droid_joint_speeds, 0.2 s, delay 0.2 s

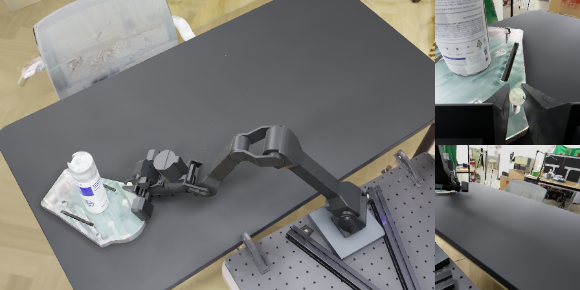R joints 50 135 69 41 0 0, 375 443 37, 59 70 -41, 77 -64 1, 9. Camera -347 573 1261, 49 -27 -83, -49 -87 0

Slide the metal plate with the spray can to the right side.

[-0.17, -0.02, -0.02, -0.01, -0.24, -0.10, 1.00]
